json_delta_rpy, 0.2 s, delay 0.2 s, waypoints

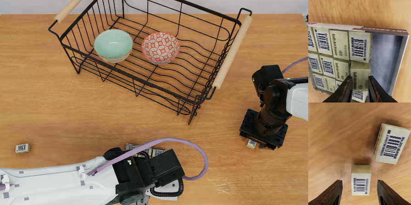R 274 -277 23, -1 0 -100, -47 -88 1, 42. L 174 27 33, 32 -3 -95, -94 14 -32, 19. Camera 0 -9 721, 49 0 -87, 0 -100 0

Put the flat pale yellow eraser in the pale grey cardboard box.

{"right": {"position": {"x": -0.2, "y": 0.1, "z": -0.2}, "rotation": {"roll": 0.3, "pitch": 0.0, "yaw": -0.1}, "grip": 0.44}, "left": {"position": {"x": 0.0, "y": 0.0, "z": -4.0}, "rotation": {"roll": 0.1, "pitch": 0.0, "yaw": 0.0}, "grip": 0.13}}
